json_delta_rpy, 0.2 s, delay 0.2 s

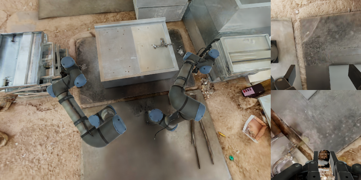R 380 -714 268, 2 1 -100, 79 -61 0, 22. L 323 338 354, -5 7 -100, 100 -2 -5, 86. Camera -110 -13 1374, 30 -9 -95, -11 -99 5

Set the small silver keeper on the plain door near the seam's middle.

{"right": {"position": {"x": 25.8, "y": 47.1, "z": 21.6}, "rotation": {"roll": 0.5, "pitch": 0.1, "yaw": -3.5}, "grip": 0.00}, "left": {"grip": 0.99}}
